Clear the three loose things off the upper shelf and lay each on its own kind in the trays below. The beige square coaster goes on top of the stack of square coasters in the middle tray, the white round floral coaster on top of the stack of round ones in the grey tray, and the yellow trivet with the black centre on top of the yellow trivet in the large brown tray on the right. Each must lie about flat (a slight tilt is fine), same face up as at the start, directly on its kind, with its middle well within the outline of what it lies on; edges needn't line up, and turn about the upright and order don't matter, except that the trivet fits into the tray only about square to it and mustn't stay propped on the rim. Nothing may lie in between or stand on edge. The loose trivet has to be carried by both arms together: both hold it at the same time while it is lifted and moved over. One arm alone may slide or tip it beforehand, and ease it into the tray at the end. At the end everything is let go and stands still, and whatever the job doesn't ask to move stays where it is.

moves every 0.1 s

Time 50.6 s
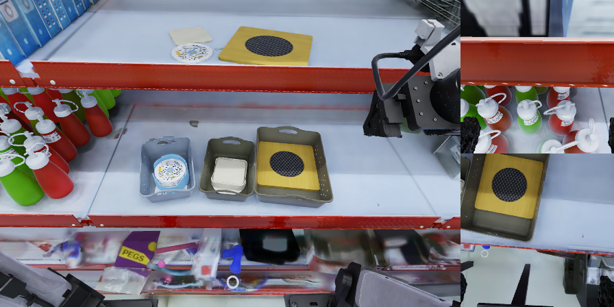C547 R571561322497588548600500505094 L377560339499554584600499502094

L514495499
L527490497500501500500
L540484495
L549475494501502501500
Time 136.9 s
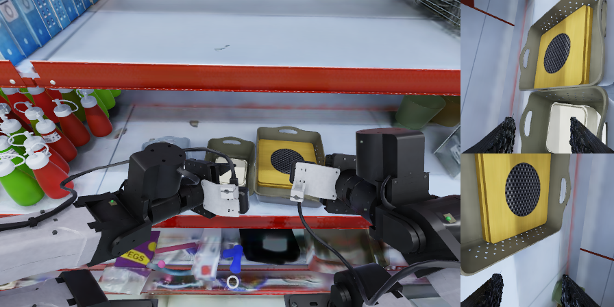C547 R558596330499561579506421561044 L511600330569537562507582443042

R500498501
hold
hold
hold
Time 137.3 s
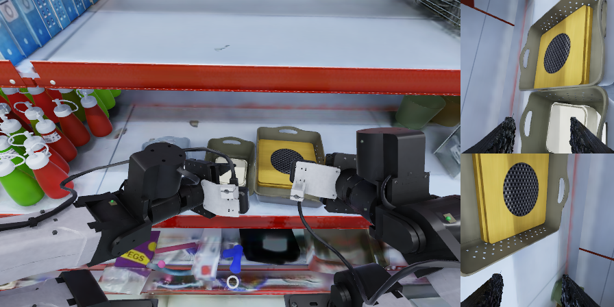C547 R558596331500561580506421561044 L511600330569537562507582443042

hold
hold
hold
hold
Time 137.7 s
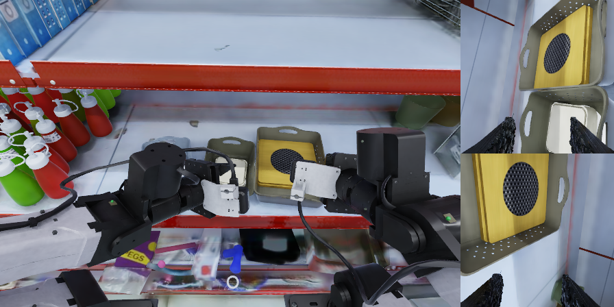C547 R558596331500561580506421560044 L511600330569537562507582443042

hold
hold
hold
hold
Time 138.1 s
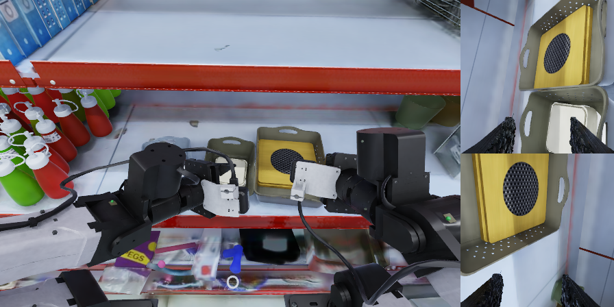C547 R558596331500561580506421560044 L511600330569537562507582443042

hold
hold
hold
hold
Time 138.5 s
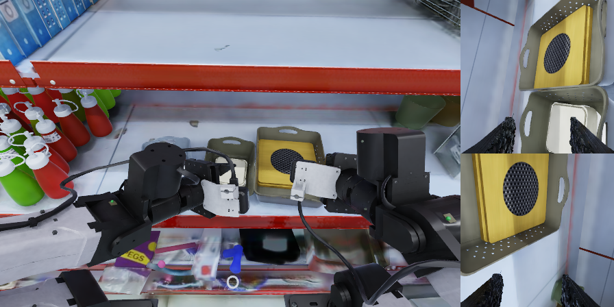C547 R558596331500561580506421560044 L511600330569537562507582443042

done
